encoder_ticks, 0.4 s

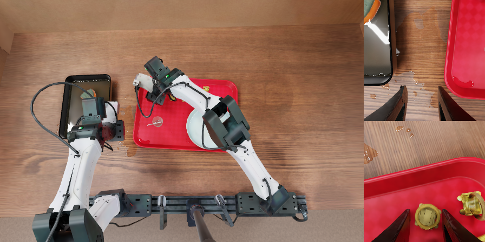R joints 41 149 121 -38 -15 -29, 424 157 19, 15 45 -88, 95 -32 0, 34. L joints 5 70 43 -43 1 5, 258 268 111, 33 0 -94, 0 -100 0, 34. Camera 15 30 928, 31 1 -95, -2 -100 -1
2510,3739,3429,1614,1882,1721,34,2107,2849,2533,1564,2065,2105,34

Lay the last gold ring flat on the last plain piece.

2483,3567,3337,1535,1869,1698,35,2107,2849,2533,1564,2065,2105,35
